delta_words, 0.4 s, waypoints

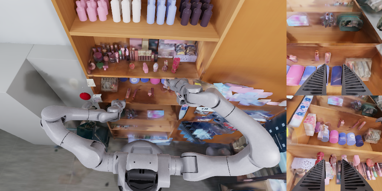R 193 797 603, -11 65 75, -99 2 -16, 44. L -161 1147 653, 3 70 71, -100 0 4, 44. Camera 1270, 2 85 52, 100 -2 0

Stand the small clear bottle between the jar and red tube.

R left 1 near 2 tipaway 0 open 1 L right 0 tipaway 0 open 1
